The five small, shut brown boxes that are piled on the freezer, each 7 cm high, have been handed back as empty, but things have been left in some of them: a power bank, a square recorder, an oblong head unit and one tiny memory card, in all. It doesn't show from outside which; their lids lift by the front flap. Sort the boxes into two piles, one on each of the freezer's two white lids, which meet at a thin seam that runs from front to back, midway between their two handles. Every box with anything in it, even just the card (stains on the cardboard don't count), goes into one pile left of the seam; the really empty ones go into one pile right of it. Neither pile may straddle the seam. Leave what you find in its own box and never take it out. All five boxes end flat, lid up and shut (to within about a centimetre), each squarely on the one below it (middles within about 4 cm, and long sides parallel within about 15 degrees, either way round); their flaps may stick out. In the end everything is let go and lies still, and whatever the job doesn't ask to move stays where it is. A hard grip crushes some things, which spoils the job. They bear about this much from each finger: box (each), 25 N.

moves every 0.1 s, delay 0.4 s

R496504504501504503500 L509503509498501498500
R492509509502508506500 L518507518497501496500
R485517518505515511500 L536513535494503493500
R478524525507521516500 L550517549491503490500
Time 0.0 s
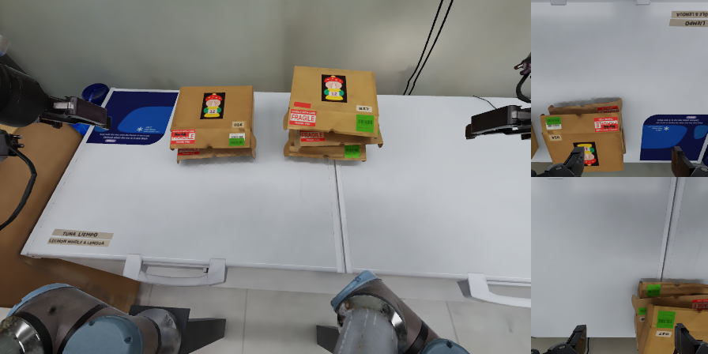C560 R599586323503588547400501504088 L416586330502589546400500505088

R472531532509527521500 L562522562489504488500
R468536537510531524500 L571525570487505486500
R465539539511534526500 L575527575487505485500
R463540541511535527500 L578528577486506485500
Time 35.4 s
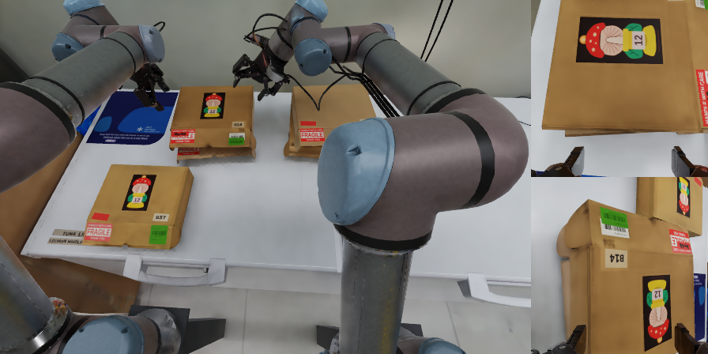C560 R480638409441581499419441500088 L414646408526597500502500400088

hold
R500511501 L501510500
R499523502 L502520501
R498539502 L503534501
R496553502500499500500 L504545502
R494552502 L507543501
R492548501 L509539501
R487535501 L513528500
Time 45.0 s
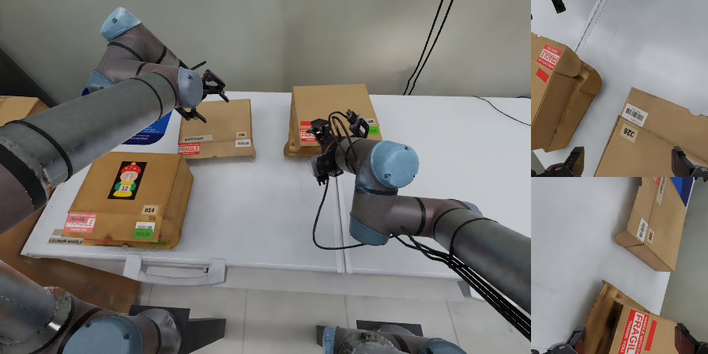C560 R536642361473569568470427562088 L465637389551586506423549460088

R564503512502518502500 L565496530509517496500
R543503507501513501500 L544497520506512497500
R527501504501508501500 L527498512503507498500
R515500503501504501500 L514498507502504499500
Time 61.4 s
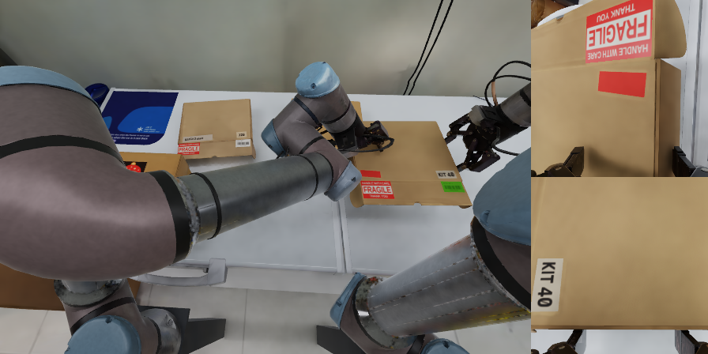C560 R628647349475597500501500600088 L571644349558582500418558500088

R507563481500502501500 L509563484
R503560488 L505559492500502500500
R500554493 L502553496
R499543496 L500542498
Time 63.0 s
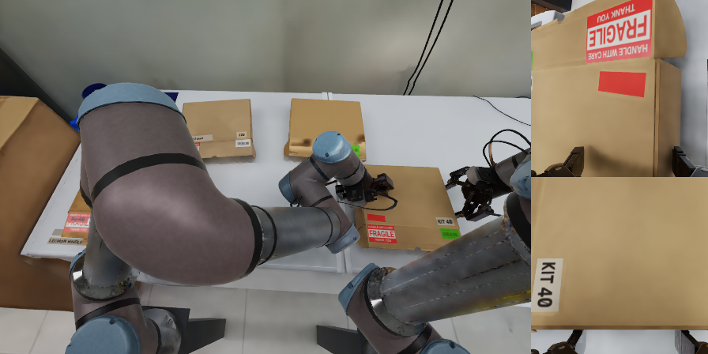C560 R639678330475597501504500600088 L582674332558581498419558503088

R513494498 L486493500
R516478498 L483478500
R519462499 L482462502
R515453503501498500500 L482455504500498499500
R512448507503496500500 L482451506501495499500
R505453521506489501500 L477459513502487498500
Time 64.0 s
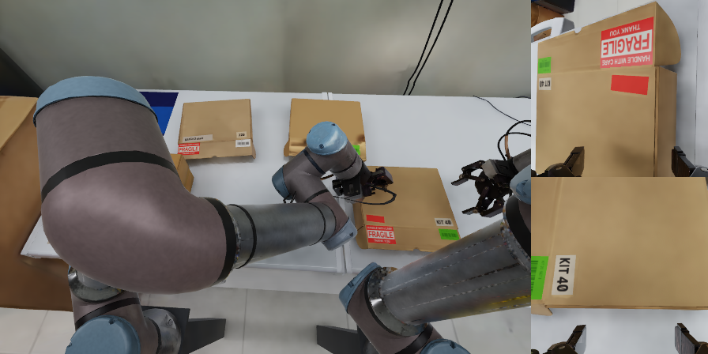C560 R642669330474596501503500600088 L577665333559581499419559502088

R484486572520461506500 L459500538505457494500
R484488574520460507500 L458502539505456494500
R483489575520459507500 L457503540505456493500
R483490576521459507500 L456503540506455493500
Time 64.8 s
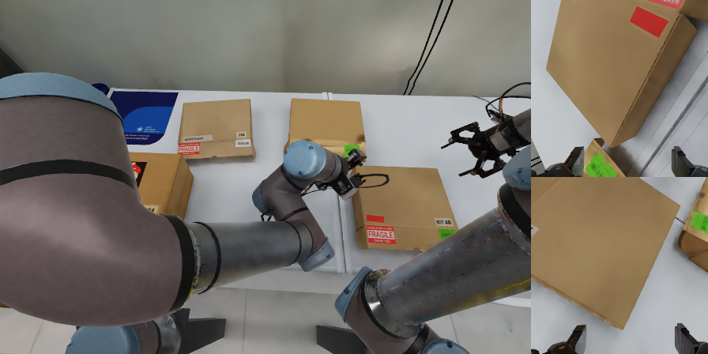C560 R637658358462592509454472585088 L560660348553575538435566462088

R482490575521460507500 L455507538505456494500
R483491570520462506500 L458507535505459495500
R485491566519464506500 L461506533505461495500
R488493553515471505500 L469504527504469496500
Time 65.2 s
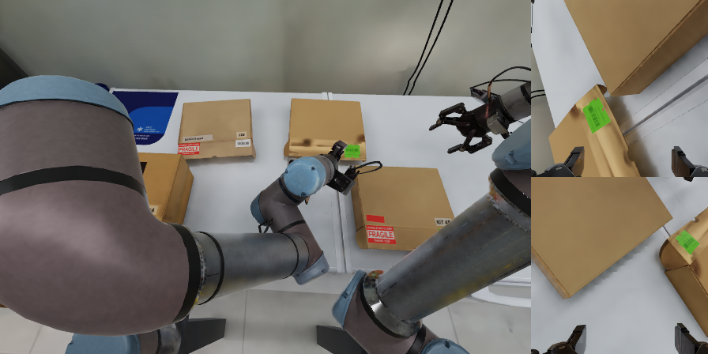C560 R632656376453587510432456558088 L550661358539570559457571444088

R490494543512477504500 L475503521504475497500
R494496528508485502500 L483502514502484498500
R497497517505491501500 L489501508502490499500
R499498509503495501500 L494501505501495499500
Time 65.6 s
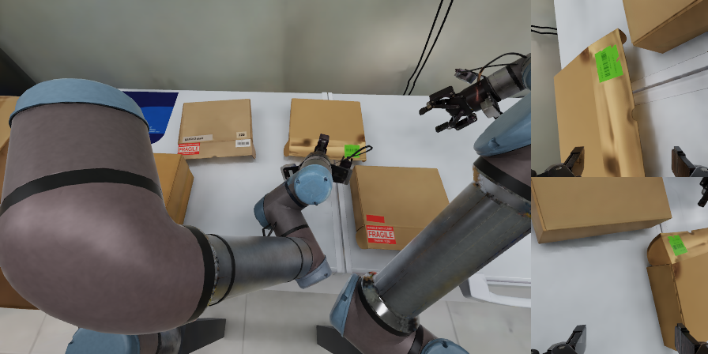C560 R628654393445583508421445526088 L540663366518567572481575436088

R500499505 L496500502
R501499502 L497500501
L498500501
L498500501
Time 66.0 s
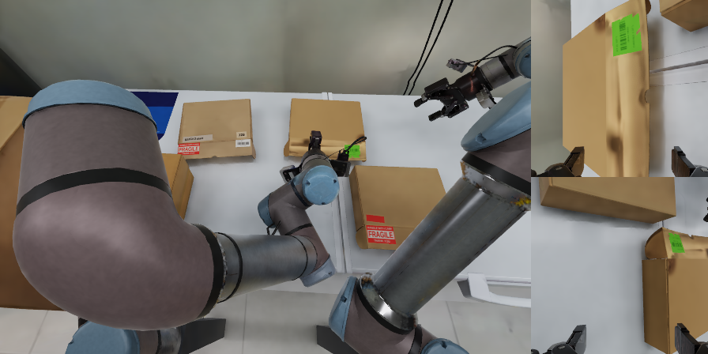C560 R626653401442581505419441509088 L536663370508564576493576436088

hold
hold
hold
hold
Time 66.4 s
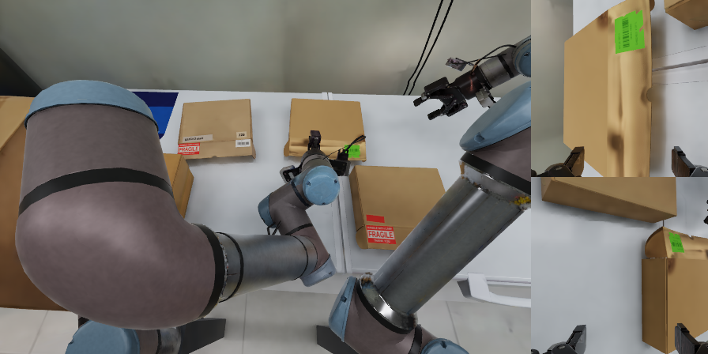C560 R626652402441581505420441507088 L535663370507564576495577436088

hold
hold
hold
hold
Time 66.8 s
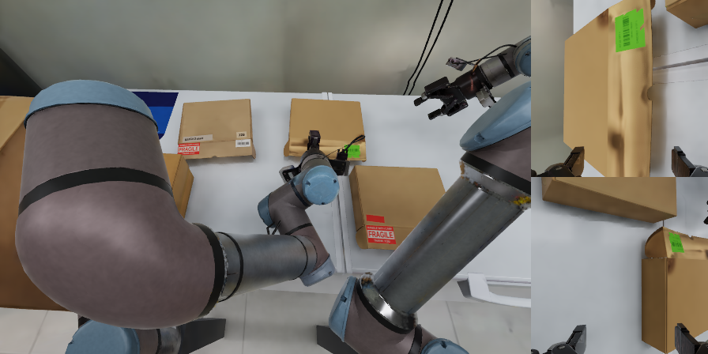C560 R626652402441581505420441507088 L535663371507564576495577436088

L502511505
L503522511
L505531520500499500500
L506536527
L506531535
L506525540
L505513536
L504503531
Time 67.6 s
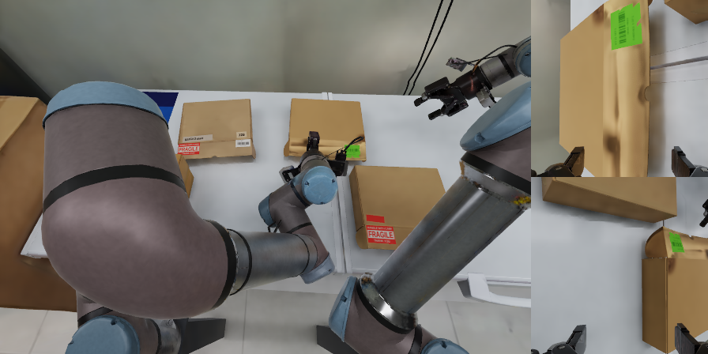C560 R626652402441581505420441508088 L535667373507564576495577436088

L502487521
L501474512499499500500
L501455507497499501500
L501437504495499501500
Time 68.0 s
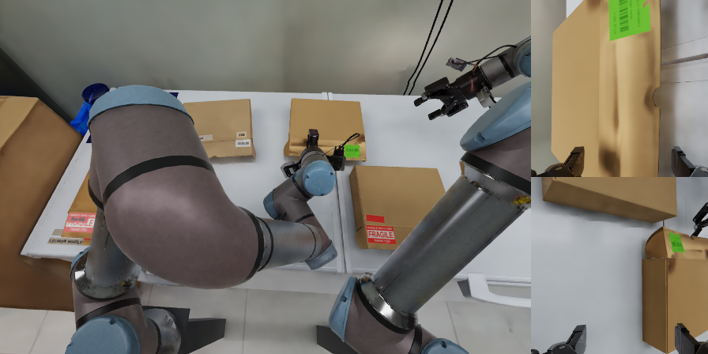C560 R626653402441581505420441508088 L536673381506564576495577436088

L501424508490500501500
L501415512485500501500
L502412522482500501500
L502411529479500501500
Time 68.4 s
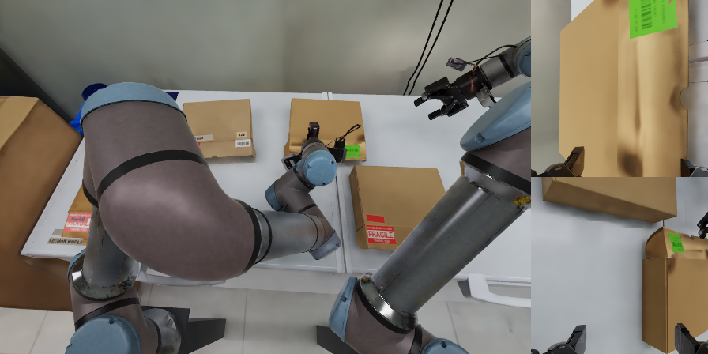C560 R626652402441581505420441508088 L537668385506565576495576435088

L502414540478500502500
L503416547478500502500
L503422556478500502500
L503428563478500502500
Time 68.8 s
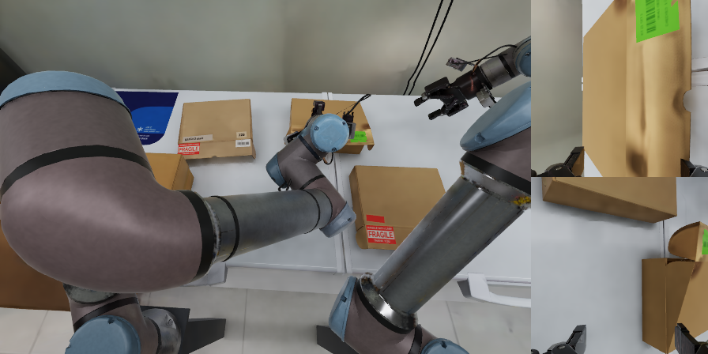C560 R626652402441581505420441507088 L537650388505573568494568427088

L503441563482500502500
L503449562485499501500
L503458558490499501500
L503465555494499501500
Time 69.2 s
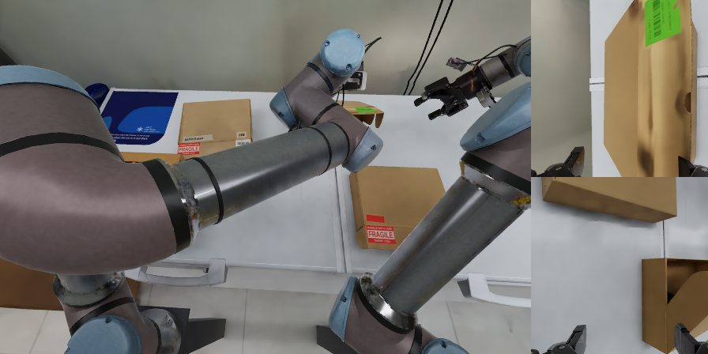C560 R626652402441581505420441507088 L539630399504584554493554416088

L501481530499500500500
L499496506504500500500
L497511479508500499500
L495521459511500499500
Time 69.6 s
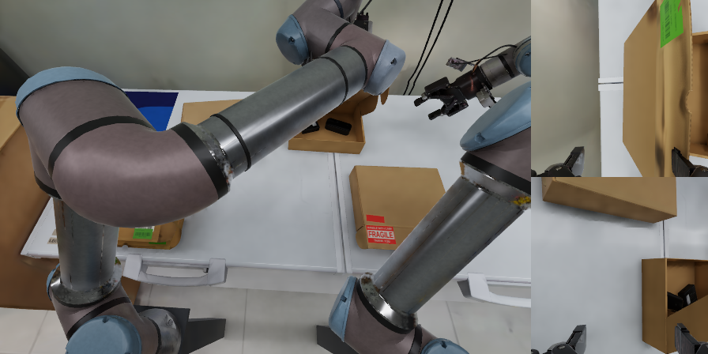C560 R626652402441581505420441507088 L540616414503591542493542410088

L496520453511500499500
L496521454511500499500
L497515466508500499500
L498509478505500499500
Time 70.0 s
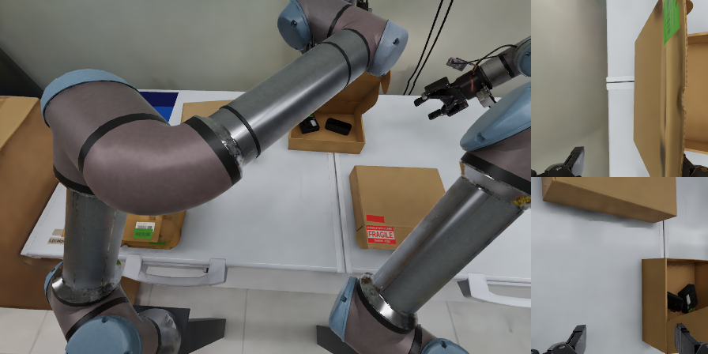C560 R626652402441581505420441507088 L539614418503590544493544410088

L499505487
L500502493
L500500496
L500499498
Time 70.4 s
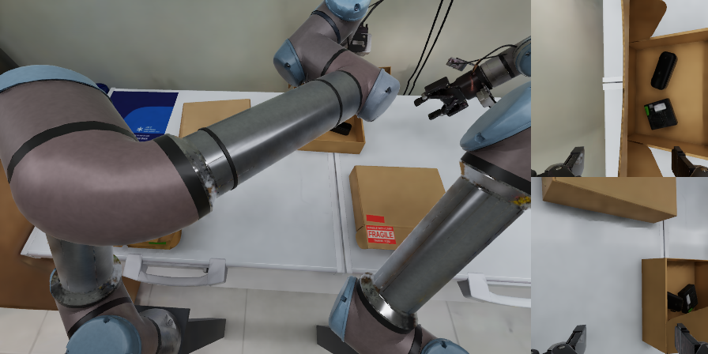C560 R626652402441581505420441507088 L539619408504586551494551414088

hold
hold
hold
hold
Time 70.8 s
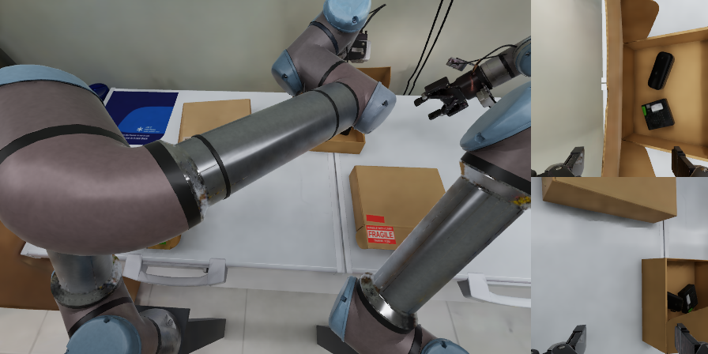C560 R626652402441581505420441507088 L538620406504585553494553415088

hold
L500508490498500501500
L499516479496500501500
L497530462494501501500
L495541449493501501500
L494551441493501501500
L494557437493500501500
L494564439493500501500
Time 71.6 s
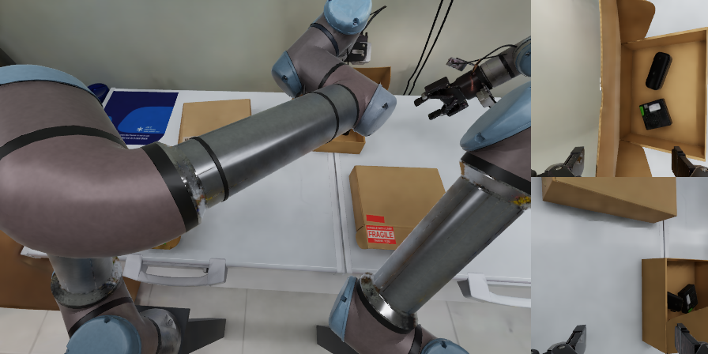C560 R626652402441581505420441507088 L538621403504585552494552415088

L494570443493500500500
L494575450493500500500
L495579455493500500500
L496580464493500501500
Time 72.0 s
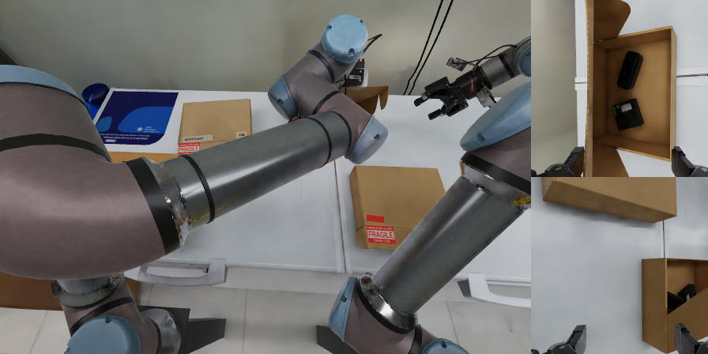C560 R626652402441581505420441507088 L537632390503588547493547412088

L496582472493500501500
L497575480494500501500
L498567487495500501500
L498558492495500501500
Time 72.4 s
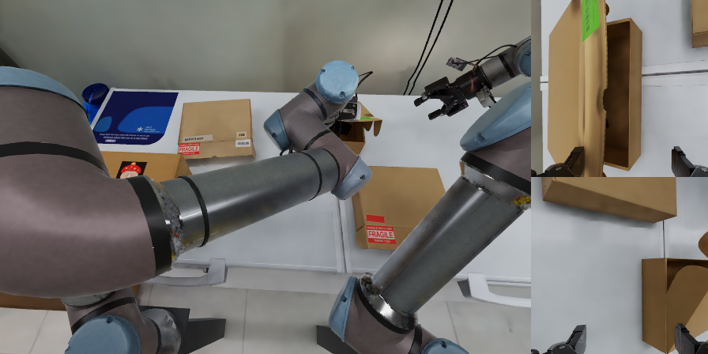C560 R626652402441581505420441507088 L536649378504591542493542409088

L499552495496500501500
L499538497497500501500
L498526499
L498507499
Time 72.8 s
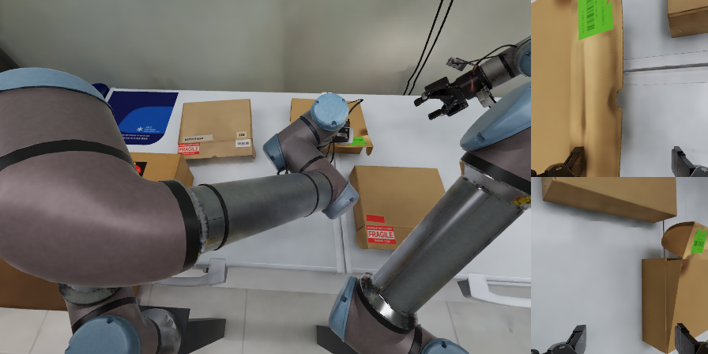C560 R626652402441581505420441507088 L536667373503593537493537407088

L498492500
L498474500
L498459501
L497454508498500498500
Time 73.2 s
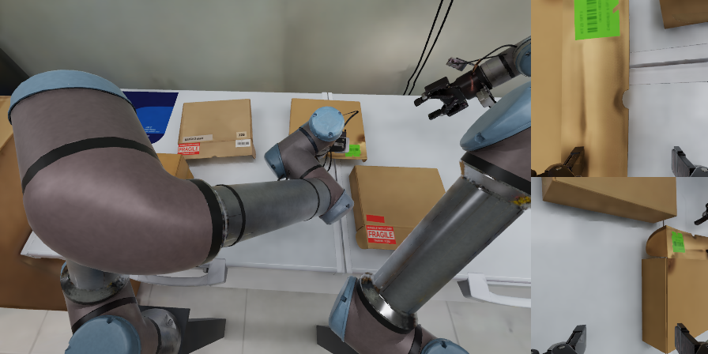C560 R626652402441581505420441507088 L536676372503594535492535407088

L494455514496500497500
R488501503 L487465528493501496500
R476502505 L481473539490501494500
R454504509 L473485556487502492500
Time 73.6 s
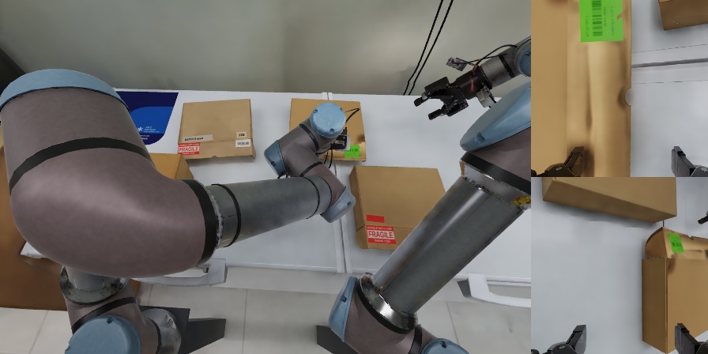C560 R626652402441581505420441507088 L536672371502594534492534406088

R436505512 L467494570484502490500
R419507515 L462503580481502489500
R407508517 L459507586479502488500
R405508517 L460509584480502488500
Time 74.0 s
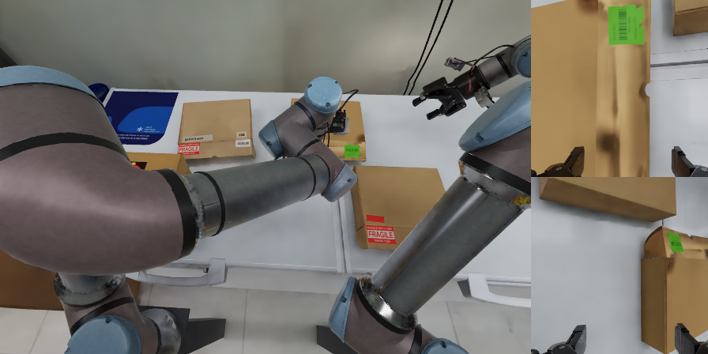C560 R624653403441581505420441507088 L533662377506595530493530405088

R407508517 L462510580481502488500
R421506514 L468509566484502490500
R435505511 L473508554487502492500
R456503507 L481506536491501494500
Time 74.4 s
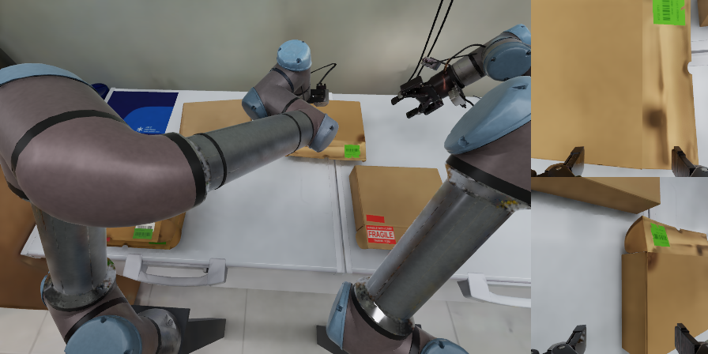C560 R606654406441581505420441507088 L525661395514598515493516402088

R473502504 L487505523495501496500
R485501502 L493504512497500498500
R493500501 L496503506
R497500500 L498503503
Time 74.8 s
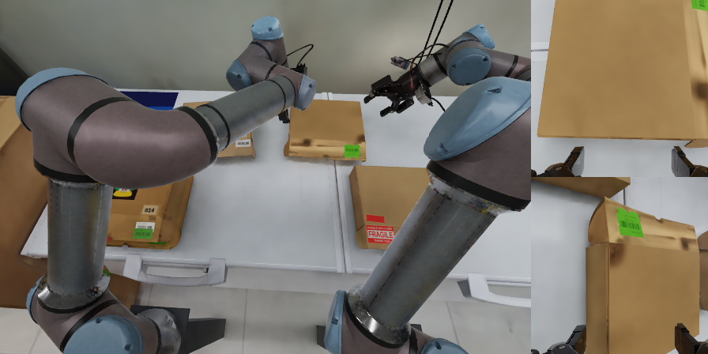C560 R587656409441581505420441507088 L517663411523597501492503400088

L498503502
L499503501
R502499500 L499502501
R503499500
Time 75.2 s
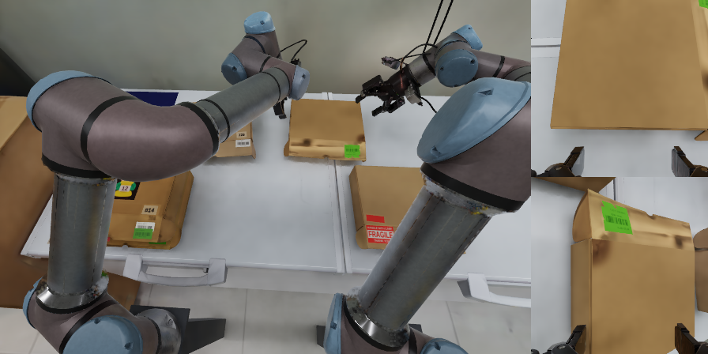C560 R581657410441581505420441507088 L515663415526597498492500400088

R502499500
R502499500
hold
hold
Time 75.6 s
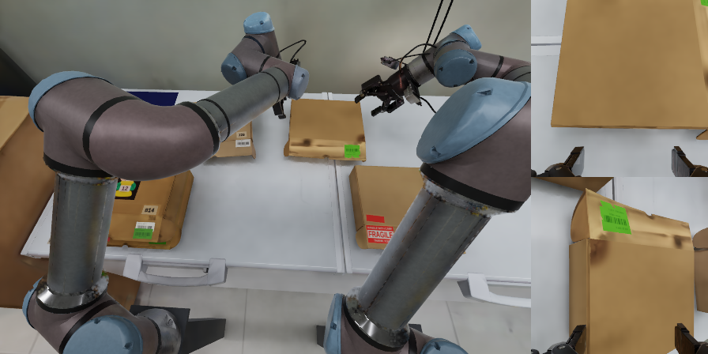C560 R581657410441581505420441507088 L515664416526597498492500400088

hold
hold
hold
R499512500 L501509499
